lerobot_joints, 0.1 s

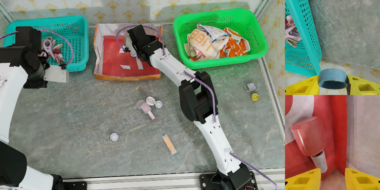R joints 29 152 132 -30 28 -59, 599 -54 51, 72 -13 -68, 66 -15 73, 29. L joints 2 97 90 -66 -16 89, 374 341 194, 29 28 -91, -95 1 -30, 30. Camera 1 -2 858, 39 -1 -92, -6 -100 -1
{"right_j1.pos": 29.2, "right_j2.pos": 151.7, "right_j3.pos": 131.8, "right_j4.pos": -30.1, "right_j5.pos": 28.4, "right_j6.pos": -59.1, "right_grip.pos": 31, "left_j1.pos": 2.1, "left_j2.pos": 97.2, "left_j3.pos": 90.2, "left_j4.pos": -65.7, "left_j5.pos": -16.5, "left_j6.pos": 89.2, "left_grip.pos": 32}

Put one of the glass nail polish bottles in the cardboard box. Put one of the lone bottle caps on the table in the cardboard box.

{"right_j1.pos": 28.9, "right_j2.pos": 147.6, "right_j3.pos": 135.6, "right_j4.pos": -33.0, "right_j5.pos": 27.0, "right_j6.pos": -56.7, "right_grip.pos": 31, "left_j1.pos": 0.1, "left_j2.pos": 97.4, "left_j3.pos": 91.2, "left_j4.pos": -62.7, "left_j5.pos": -16.8, "left_j6.pos": 86.8, "left_grip.pos": 26}
